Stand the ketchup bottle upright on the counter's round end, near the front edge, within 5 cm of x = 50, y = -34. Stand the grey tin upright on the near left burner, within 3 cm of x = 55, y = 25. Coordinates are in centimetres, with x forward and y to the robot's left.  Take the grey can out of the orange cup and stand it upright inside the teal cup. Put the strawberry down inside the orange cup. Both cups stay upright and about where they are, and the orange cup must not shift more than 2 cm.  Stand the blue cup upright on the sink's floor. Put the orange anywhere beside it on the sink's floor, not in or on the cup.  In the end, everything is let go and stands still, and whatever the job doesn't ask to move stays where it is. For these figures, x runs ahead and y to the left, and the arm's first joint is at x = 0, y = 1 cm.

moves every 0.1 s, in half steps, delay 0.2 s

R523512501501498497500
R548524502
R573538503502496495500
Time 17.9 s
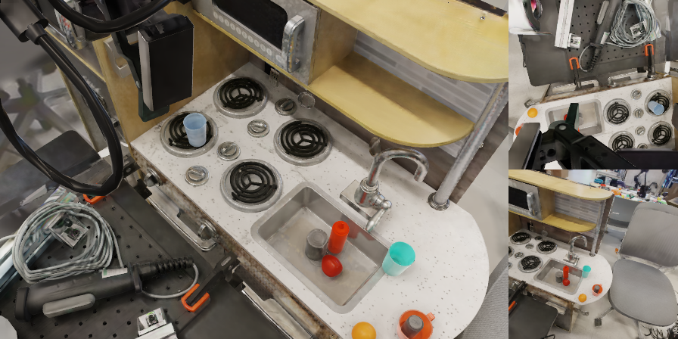C555 R473568320481598505442484580088e380508264

R588548500499494494500
R587548498499492494500
R588548500499490494500
R590546501499490494500
R588542500499492494500
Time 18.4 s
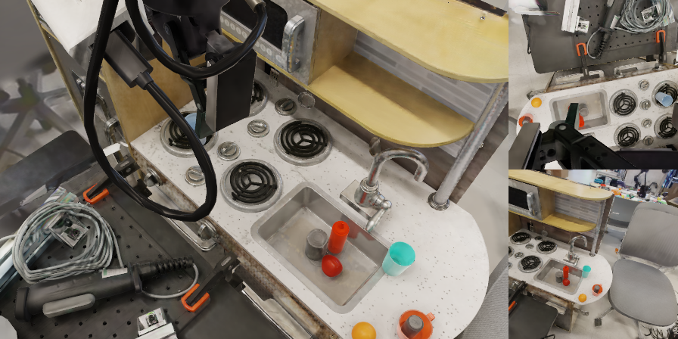C555 R485577321484598506440485579088e387505267

R588544500498492492500
R590546501498490492500
R586544501498490492500
R587546502498490492500
R589550503498490492500
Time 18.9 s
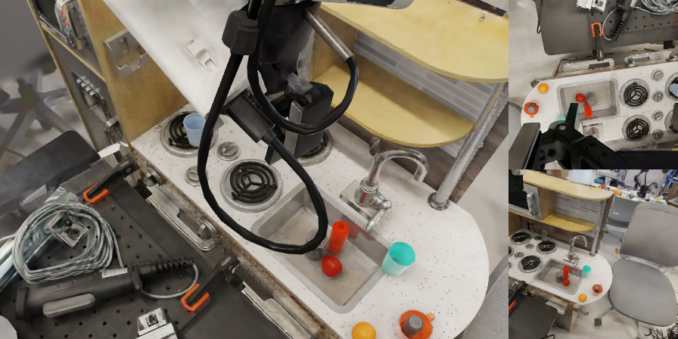C555 R499586322487599506437487577088e397502274

R585548503498490492500
R585552503499492494500
R584556506501492493500
R581554508501492493500
R579558509502492495500
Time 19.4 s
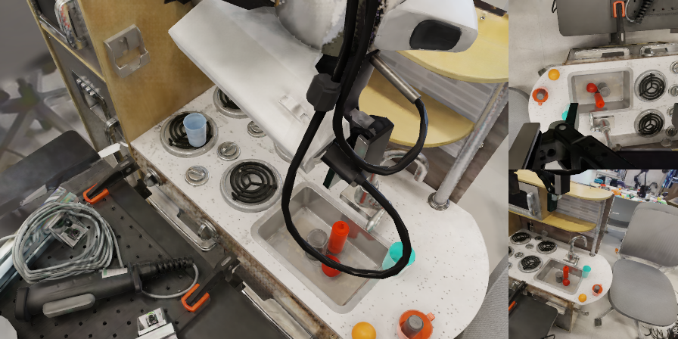C555 R513597321492600504434491575088e407501281

R580560511502490495500
R577556510503492494500
R579560509503492492500
R579564509503492492500
R574562509501492493500
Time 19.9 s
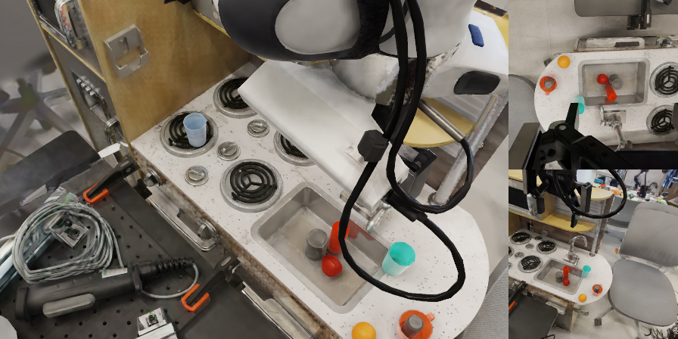C555 R525609322495600505431493572088e418502289

R574566509501492493500
R574568509501492493500
R571566506501492493500
R569566503501492493500
R565562500501492493500
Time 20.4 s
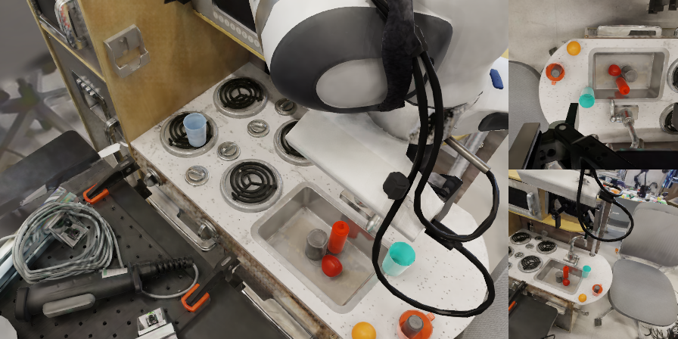C555 R535622323499600505428496569088e429506297

R561554500501494493500
R553546502502494495500
R545536504502494495500
R539528505502494495500
R532522506503496496500
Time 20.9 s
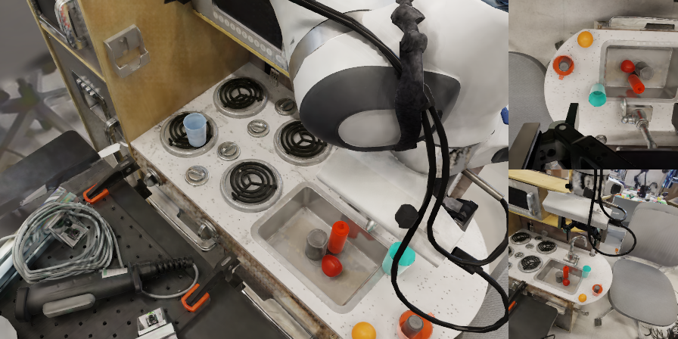C555 R543633323502600504426499567088e438510303

R528518506503496496500
R528514506504496495500
R526514507504496495500
R525514505503496496500
R523512506
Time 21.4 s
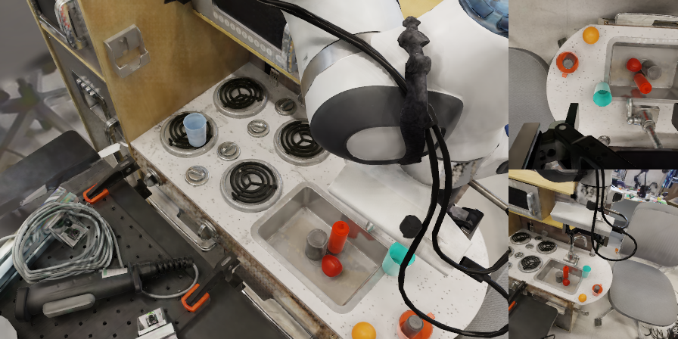C555 R546637323503600504425500566088e442513305

R521508505
R517502507
R514500506
R514498506
R513496504
